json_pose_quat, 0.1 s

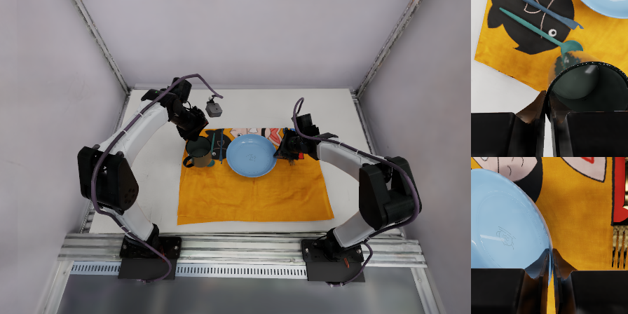R 342 -135 70, 47 36 -80, -9 -89 -45, 4. L 358 170 157, 23 -39 -89, -89 -46 -3, 5. Camera -111 16 850, 49 1 -87, 2 -100 0
{"right": {"position": [0.342, -0.135, 0.070], "rotation": [0.216, -0.944, 0.101, -0.226], "gripper": 0.004}, "left": {"position": [0.358, 0.170, 0.157], "rotation": [0.110, 0.829, -0.508, 0.206], "gripper": 0.005}}

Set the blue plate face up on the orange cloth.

{"right": {"position": [0.373, -0.142, 0.073], "rotation": [0.215, -0.927, 0.159, -0.263], "gripper": 0.000}, "left": {"position": [0.318, 0.142, 0.168], "rotation": [0.164, 0.742, -0.622, 0.189], "gripper": 0.000}}
